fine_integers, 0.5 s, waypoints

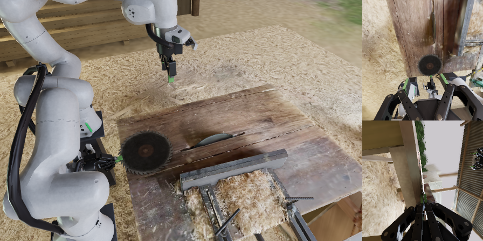R 136 15 2, 100 1 -1, 1 0 100, 4. L 422 90 376, 0 0 -100, 1 -100 0, 88. Camera 228 -650 899, 22 66 -72, 95 -32 0
13622,1544,172,12136,12266,12161,380,42196,9039,37594,31400,206,60,8760

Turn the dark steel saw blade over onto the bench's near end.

13619,1534,638,12027,12162,12216,10,42213,9059,37528,31398,220,64,8724
